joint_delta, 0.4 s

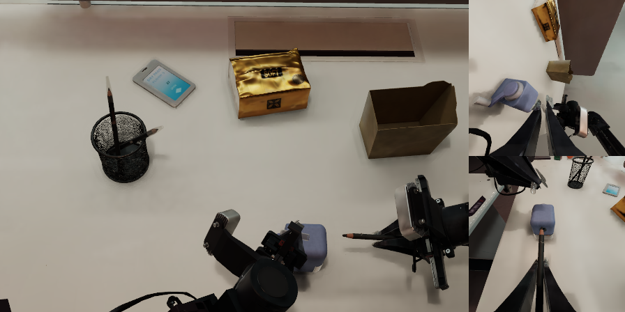R joints -11 119 83 -73 -53 -114, 348 -232 78, -5 82 -57, 100 5 -2, 7. L joints -61 106 60 19 -32 -96, 327 -91 128, 81 -41 -42, 32 -29 90, 9. Camera 27 4 866, 50 0 -87, 5 -100 3

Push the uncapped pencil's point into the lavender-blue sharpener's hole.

R499511478555529515493 L479455359660558809491
